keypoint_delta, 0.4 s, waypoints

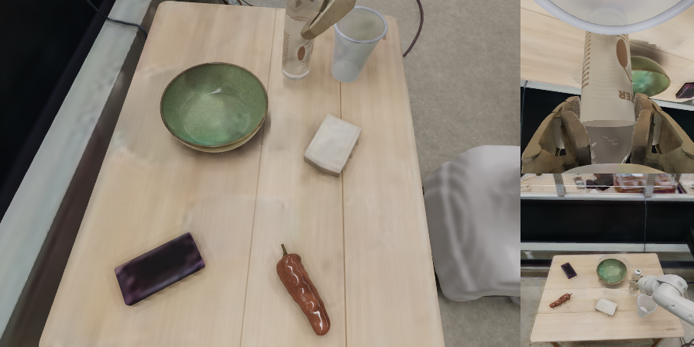R 74 395 512, -68 70 -21, 29 0 -96, 57. Camera 554, 0 89 46, 100 0 0

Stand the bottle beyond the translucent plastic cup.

R497522530512501486478500559
